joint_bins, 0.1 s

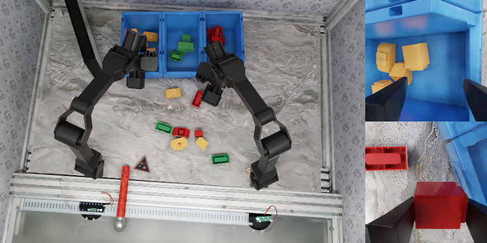R joints 29 105 84 -59 0 -40, 333 -126 99, 16 8 -98, 92 -36 12, 39. L joints -22 102 76 -37 0 72, 400 150 104, 42 -17 -89, -90 2 -43, 55. Camera -53 -26 1223, 20 1 -98, 6 -100 0

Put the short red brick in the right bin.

121 128 126 141 128 102 0 117 122 125 116 129 133 233
